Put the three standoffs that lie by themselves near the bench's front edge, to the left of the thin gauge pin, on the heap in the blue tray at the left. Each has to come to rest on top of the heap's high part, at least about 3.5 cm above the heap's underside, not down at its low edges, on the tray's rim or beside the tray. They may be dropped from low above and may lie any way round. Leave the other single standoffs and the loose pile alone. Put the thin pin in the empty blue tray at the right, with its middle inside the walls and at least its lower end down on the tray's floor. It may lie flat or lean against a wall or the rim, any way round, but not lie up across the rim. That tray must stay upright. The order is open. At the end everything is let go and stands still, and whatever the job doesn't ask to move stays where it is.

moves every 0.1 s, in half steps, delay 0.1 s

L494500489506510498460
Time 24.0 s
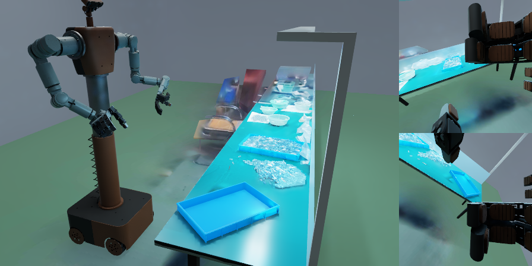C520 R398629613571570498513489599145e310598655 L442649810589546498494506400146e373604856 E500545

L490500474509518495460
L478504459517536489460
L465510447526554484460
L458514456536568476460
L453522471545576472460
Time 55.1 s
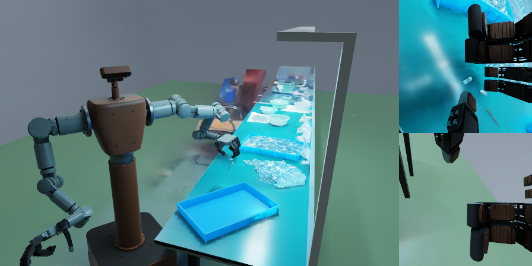C520 R357720491556570456569489571145e312689577 L552708707514599493590484460034e529635738 E500545

hold
L508506510501504498500
L514512518
L515518521500504500500
L513522517
L506520509
L499518502
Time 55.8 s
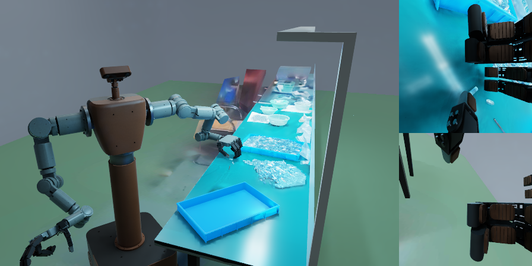C520 R357720491556570456569489571145e312689577 L556712711514599493589484457034e528638739 E500545

L500514500
L500512500
L500506500
hold
hold
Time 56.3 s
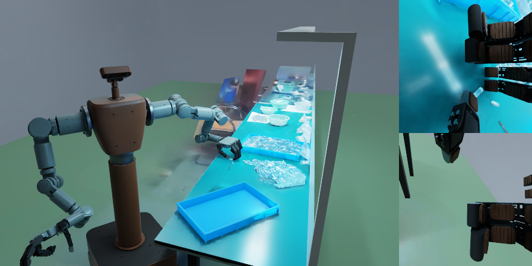C520 R357720491556570456569489571145e312689577 L555714711514599492589484457032e526641740 E500545

hold
L500502500499502494495
L501504498496502491495
L501504498496500491492
L500504500495500492492
L500504500496500495492
L500504500499500497492
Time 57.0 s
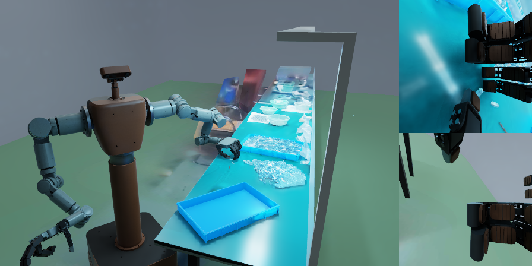C520 R357720491556570456569489571145e312689577 L556715711521597489587476457020e525644740 E500545

L500480500502500504500
L500456500505500508500
L503448499505500510500
L503448499505500510500
L502470501
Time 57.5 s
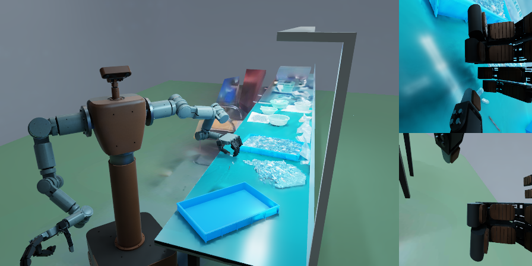C520 R357720491556570456569489571145e312689577 L556707711516598492588482457014e528636739 E500545

L502494501
hold
hold
L512494507500494500500
L524488518500490500500
L550476534499482502500
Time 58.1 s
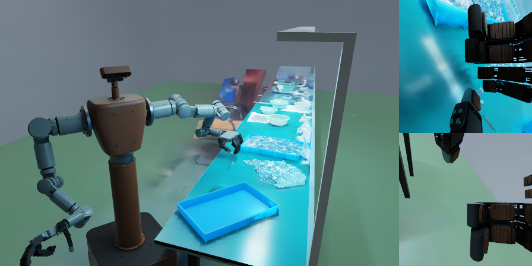C520 R357720491556570456569489571145e312689577 L558703713514599493590484459014e530631738 E500545

L571464549501472503500
L581464556502468501500
L586468559502468501500
L590482564502466501500
L591494562500466500500
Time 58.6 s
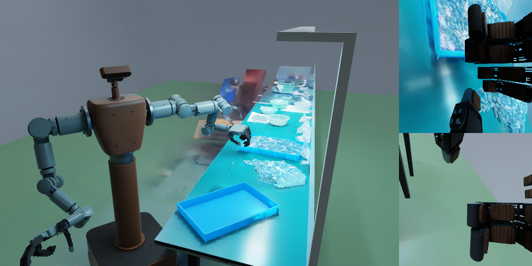C520 R357720491556570456569489571145e312689577 L578696727512599498598488486014e532622736 E500545

L591502562500468500500
L591504562500468500500
L591506562499466502500
L593506563501466503500
L591506562502468501500
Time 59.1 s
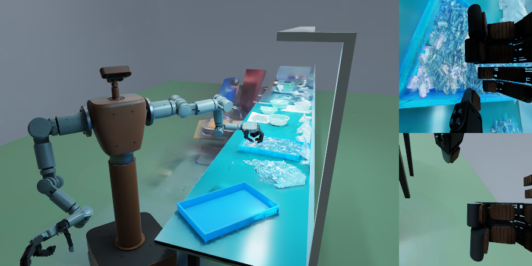C520 R357720491556570456569489571145e312689577 L603698745510599502598490518014e532621735 E500545

L592506560500468500500
L590504557497470501500
L584504555497470501500
L560502540500478500500
L536500522498488499500
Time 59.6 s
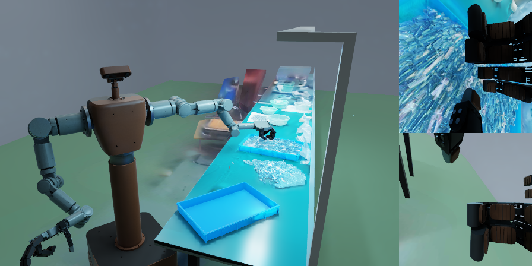C520 R357720491556570456569489571145e312689577 L626699762508600506589491545014e532627736 E500545

L516502508497494501500
L504502500
hold
hold
hold
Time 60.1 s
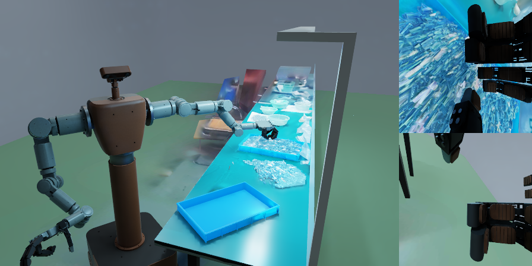C520 R357720491556570456569489571145e312689577 L630699764507600505587491549013e532630735 E500545

L500500500500500500527
L500500500500500500527
L500500500500500500509
hold
hold
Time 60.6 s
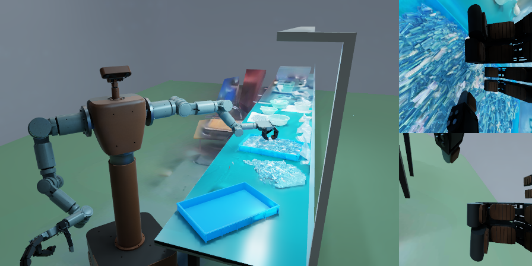C520 R357720491556570456569489571145e312689577 L630699764507600505587491549033e532629735 E500545

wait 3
L487500487501494498500
L474500474501488498500
L449498446499476502500
L429492429500464500500
L424490414495462497500
L419494411497460498500
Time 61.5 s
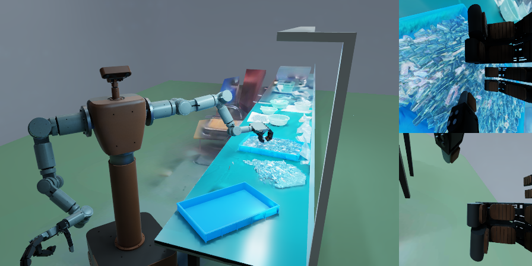C520 R357720491556570456569489571144e312689577 L616699752506599510573489567034e532620735 E500545

L416496412498460499500
L417498410497460498500
L419498411499460497500
L420502409498460499500
L418512413498460499500
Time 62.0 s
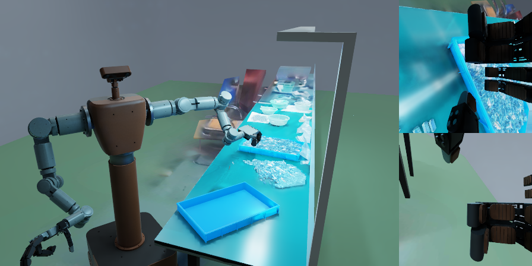C520 R357720491556570456569489571144e312689577 L594696731503599514540485590034e534632729 E500545

L419524411498460499500
L418534413499458497500
L422540413499460497500e411686406
L422538418500462500500e390674400
L399542434501446498500e389636369
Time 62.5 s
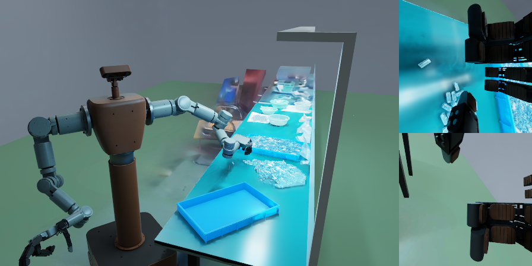C520 R356720491556570455570490571144e312688577 L576702706501599515509485598035e530659705 E500545

L409540450502454501500e416576381
L452524467502480501500
L482510484499492502500
L496502495
hold
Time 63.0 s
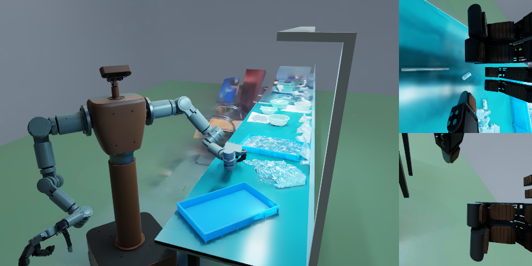C520 R356720491556570455570490571144e312688578 L561709696497599515484484597035e514675685 E500545

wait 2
L486504500500504500500
L471508501500506500500
L466514502500506500500
L465520499500508500500
L479520499
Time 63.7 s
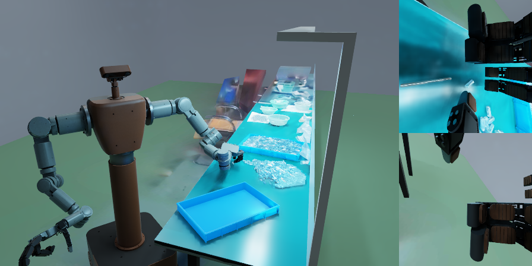C520 R356720491556570455570490571144e312688578 L556710697499599516488484598035e510679687 E500545

L494518501
L499514502e467516482
L497512501e462518478
L493510500
hold
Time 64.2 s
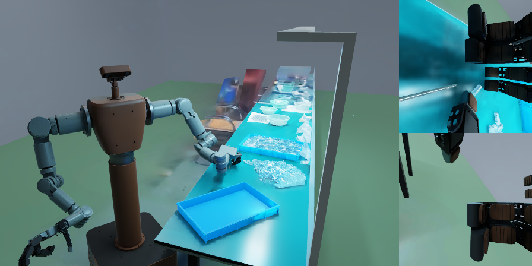C520 R356720491556570455570490571144e312688578 L555714697500599515489485598034e503683686 E500545

hold
hold
L496500500506500501495
L493502500511500502495
L496502500509500501492
L497502501509500501492e472506473
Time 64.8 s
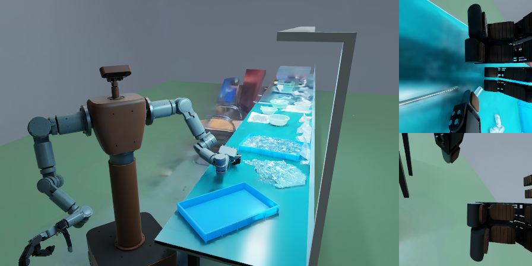C520 R356720491556570455570490571144e312688578 L554715697499598520489480597027e501684684 E500545

L497502501506500501492e468508473
L494502501503498502492
L500478500497508501500
L500456500490516501500
L502448501488518497500e462524538
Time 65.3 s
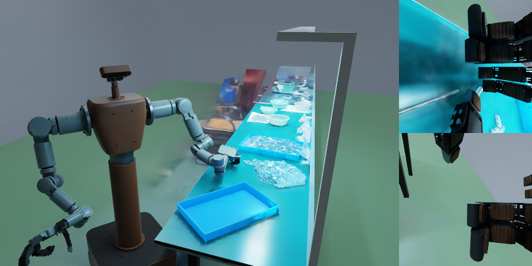C520 R356720491556570455570490571144e312688578 L553712696497598522493478597015e496686683 E500545

L501448503488518497500e456522525
L496476502492508497500
L500494500
hold
hold
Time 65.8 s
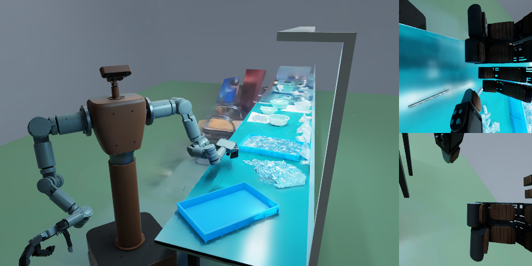C520 R356720491556570455570490571144e312688577 L553704697500599516502484599015e491689690 E500545

hold
L513494513500504500500
L526490526500508500500
L551480551500516500500
L573472572499522502500
L581466581498522499500
L584464585498522499500
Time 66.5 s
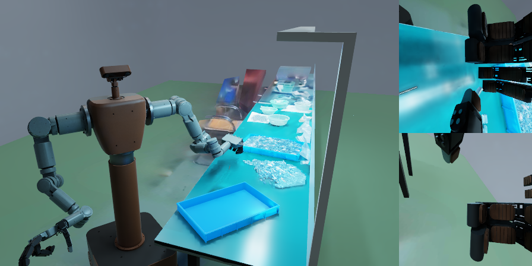C520 R356720491556570455570490571144e312688578 L566700709501599514516486598015e496688705 E500545

L585470586500524500500
L582476587501524498500
L582490587498522499500
L584502588500522500500
L583506590501524503500
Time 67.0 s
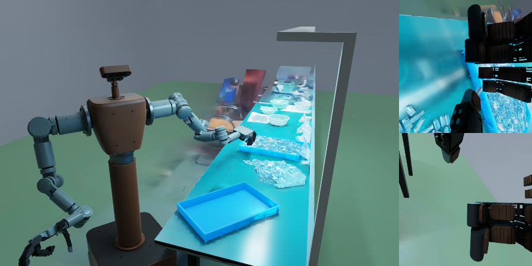C520 R356720491556570455570490571145e312688577 L590695731504599511538488592015e501680733 E500545

L581506589501524503500
L580506590499522502500
L581508589499522502500e512444557
L581508586500522500500e522440547
L579508585502522501500
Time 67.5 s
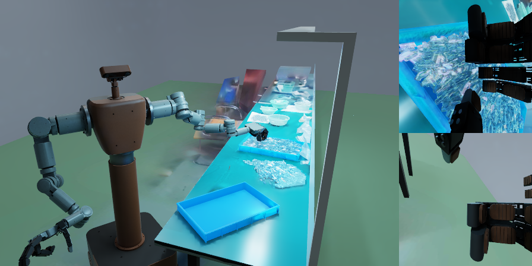C520 R356720491556570455570490571145e312688577 L613698754506600508559490580015e500669750 E500545

L556504561501514503500
L533506542501508503500
L517502518
L503500507e506488506
Le504490505
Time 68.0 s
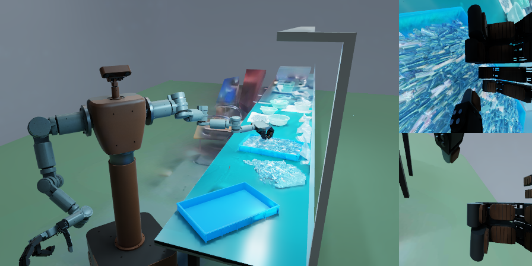C520 R356720490556570455570490571145e312688577 L624699766506600507567491574015e505662753 E500545

hold
hold
hold
hold
hold
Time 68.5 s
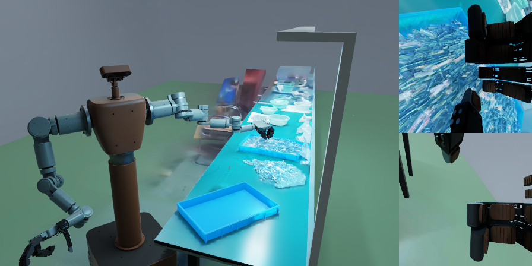C520 R356720490556570455570490571145e312688577 L624699766506600507567491574015e505661754 E500545

L500498500500500500524
L500498500500500500524
L501500498500500500508
hold
hold
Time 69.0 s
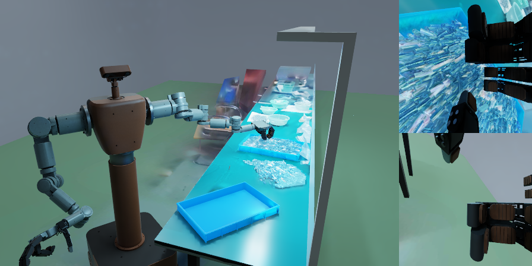C520 R356720490556570455570490571145e312688577 L624699766506600507567491574032e505661754 E500545

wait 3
L487498487497496501500
L477496473494492501500
L458494443491486504500
L437494423487478506500
L432492410483476504500
L428492408483476504500
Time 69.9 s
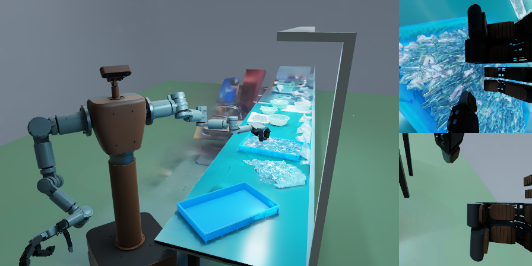C520 R356720490556570456570490571145e312688577 L613698754502600500555499583032e504664752 E500545

L428492405484476507500e529512466
L429492406484474507500e541506457
L431492407485476505500
L429492406483476504500
L432498405483476504500
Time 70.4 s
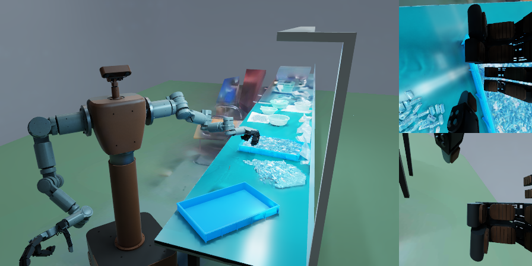C520 R356720490556570456570490571144e312688577 L591697730497599485532515594032e513667741 E500545

L430506409484474507500
L428512408486474508500
L434512406483476504500
L427518409484476507500
L428520408483476508500
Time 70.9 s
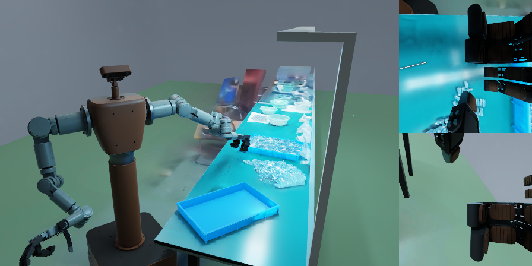C520 R356720490556570456570490571144e312688577 L572700706498596471507529595033e522668720 E500545

L422530399479474508500e426572354
L427524409482476505500e429544365
L448516432485482505500
L466510457492490505500
L486504482e480504468
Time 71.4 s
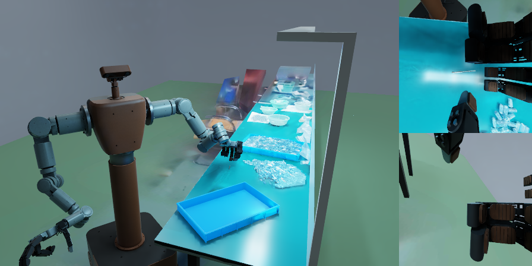C520 R356720491556570455570490571144e312688577 L556705685501591458486542590033e508682690 E500545

L497502493e488504485
hold
hold
hold
L493502489
L487506475500496500500
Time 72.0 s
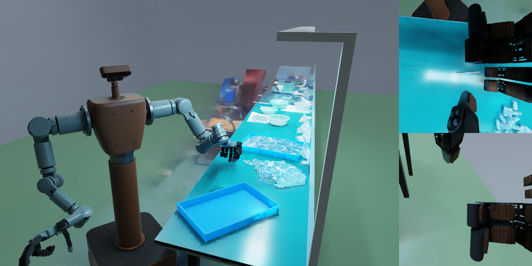C520 R356720491556570455570490571144e312688577 L555705683501590457485543589033e505683685 E500545

L482512465e463504451
L479514461499498502500e452504441
L483518475
L494516491
L498508496e479502485
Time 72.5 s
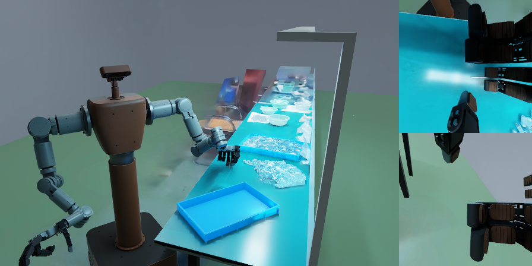C520 R356720491556570455570489571144e312688577 L551709675502590457483543589033e498684677 E500545

Le482500484
hold
hold
hold
L494500501
L489500503
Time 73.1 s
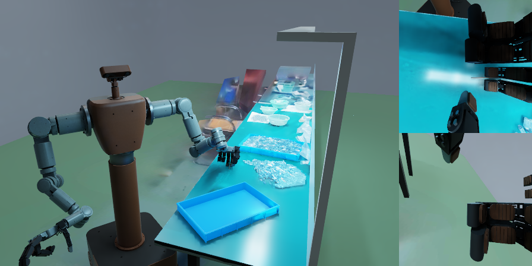C520 R356720491556570455570489571144e312688577 L550710675502590457483543589033e495684675 E500545

L493502503e469502478
L497502501e464500468
L497508498
L499510497
L500510500e478498482
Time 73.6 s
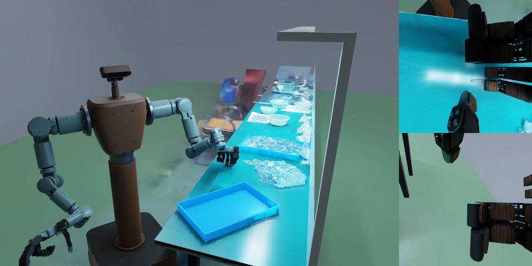C520 R356720491556570455570489571144e312688577 L549710675502590457483543589033e490684671 E500545

L500510500e473496479
L497508498
hold
L494504498
hold
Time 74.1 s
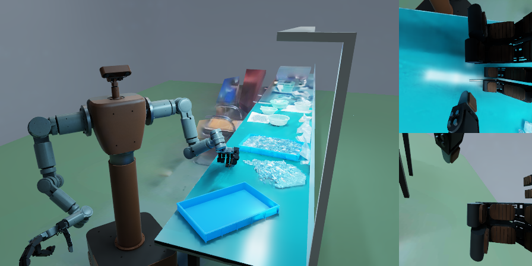C520 R356720490556570456570489571144e312688577 L550711676503590457483543589031e487684669 E500545

hold
hold
L504494498
L507488497
L506492499
Le495496490
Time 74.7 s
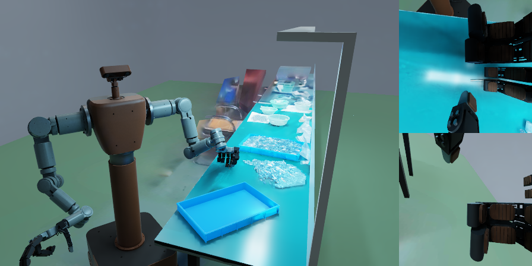C520 R357720490556570456570489571144e313688577 L550711676502590457483543589032e487684669 E500545

L500502500e490496489
L498506499
L500508500
L500510500
L498506499
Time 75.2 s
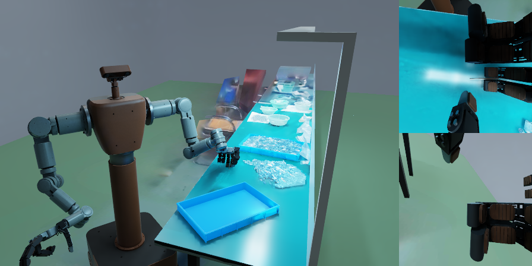C520 R357720490556570456570489571144e313688577 L551711676503590457482543589031e487683668 E500545

L497502501
hold
hold
hold
hold
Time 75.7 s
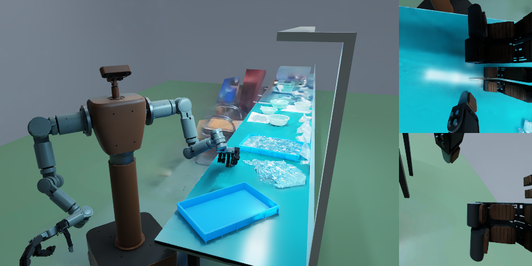C520 R357720490556570456570489571144e313688577 L551711676503590457483543589031e487684668 E500545

L494492501
L490486501
L494492498
L500500500
L500504500
L500504500
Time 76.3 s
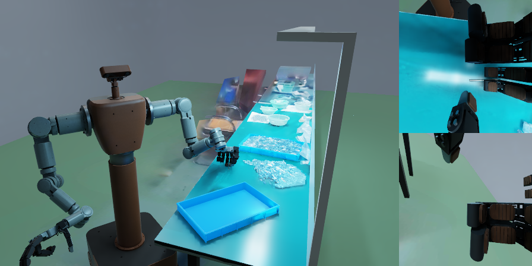C520 R357720490556570456570489571144e313688577 L549710676502590457482543589032e486684668 E500545

L500508500e489498491
L500512500e486498491
L497506501
L496506500
L496502500
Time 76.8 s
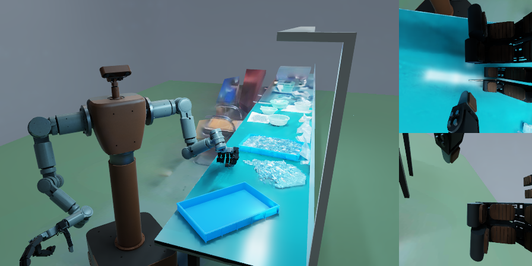C520 R357720490556570456570489571144e313688577 L549711677503590457482542589031e485684667 E500545

hold
L497500498
hold
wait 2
L499490502
L499480502
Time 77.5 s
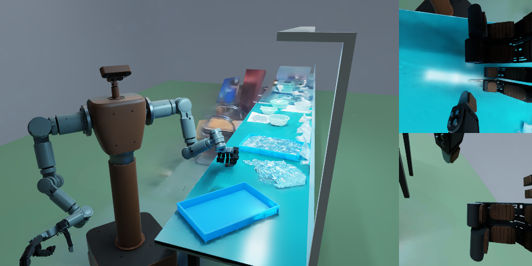C520 R357720490556570456570489571144e313688577 L549711677502590457482543589031e485684667 E500545

L503486499
L509494496
L506498499
hold
hold
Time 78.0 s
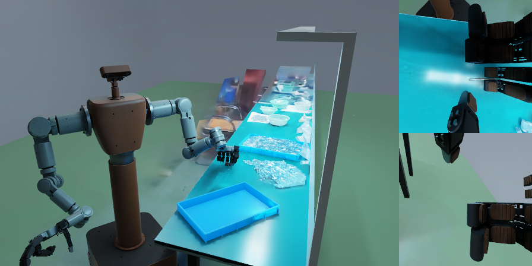C520 R357720490556570456570489571144e313688577 L549709676502590457482543589032e486683666 E500545

hold
L504500500
L508500498
L506502499
hold
L500506500
L500510500
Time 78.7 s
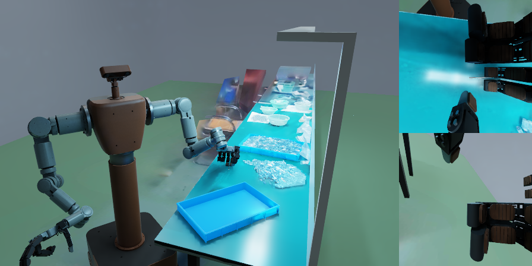C520 R357720490556570456570489571144e313688577 L550710676502590457482543589032e486683666 E500545

L499510502
L500510500
L498506499
L497506498
hold
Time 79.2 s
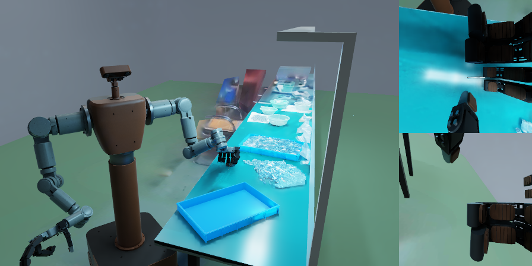C520 R357720490556570456570489571144e313688577 L551711677503590457482542589030e486683667 E500545

L497502498
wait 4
L498494499
L499490497
L498492496
L496496495
L498504496
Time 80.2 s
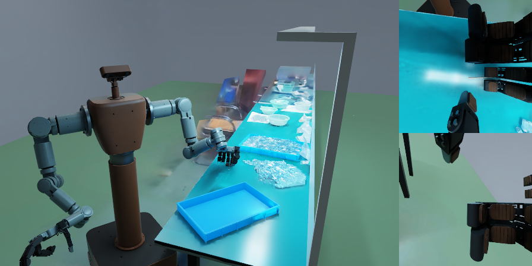C520 R357720490556570456570489571144e313688577 L550710676502590457482543589032e486683666 E500545

L500508500
L499508502
L500508500
L500506500
L497506498
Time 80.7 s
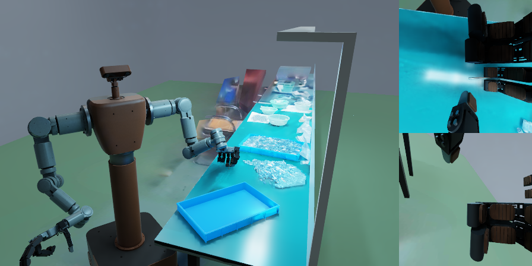C520 R357720490556570456570489571144e313688577 L550711677503590457482542589031e486683666 E500545

hold
L495502497e493498493
hold
hold
hold
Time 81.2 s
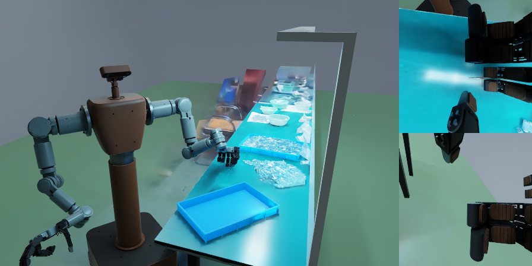C520 R357720490556570456570489571144e313688577 L550711676503590457483542589031e485683666 E500545

hold
L498504499
L498506499
L499504497
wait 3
L501506503500498500495
L500510507500498500495
